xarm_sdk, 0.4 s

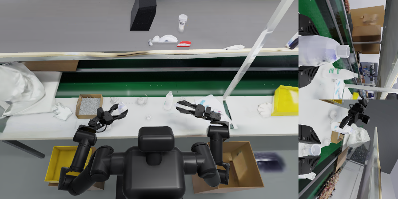R 411 -196 247, 40 90 -14, 89 -35 29, 27. L 436 181 174, 63 -74 -22, -76 -65 0, 59. Camera -160 42 1263, 52 -3 -85, -3 -100 2
right.set_servo_cartesian([410.9, -195.9, 247.3, 115.9, -71.1, 131.3])
right.set_gripper_position(213)
left.set_servo_cartesian([436.5, 181.0, 173.9, 179.3, -77.6, -48.7])
left.set_gripper_position(467)

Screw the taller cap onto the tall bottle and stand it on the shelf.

right.set_servo_cartesian([416.2, -162.6, 304.5, 99.7, -67.1, 149.1])
right.set_gripper_position(0)
left.set_servo_cartesian([433.5, 157.2, 202.1, 179.8, -77.8, -58.6])
left.set_gripper_position(144)
